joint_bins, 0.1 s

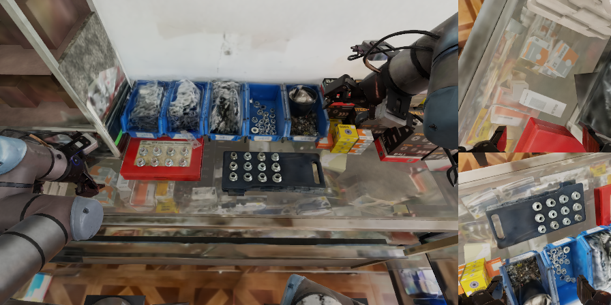R joints 68 -109 109 -104 -72 -3, 460 -268 343, 34 19 -92, 24 93 28, 87. L joints 86 -104 143 -151 -91 62, 401 407 118, 36 -6 -93, 86 42 31, 88. Camera 77 1 759, 54 0 -84, 1 -100 1

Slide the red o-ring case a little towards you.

140 137 128 123 127 148 254 128 128 128 128 128 128 255
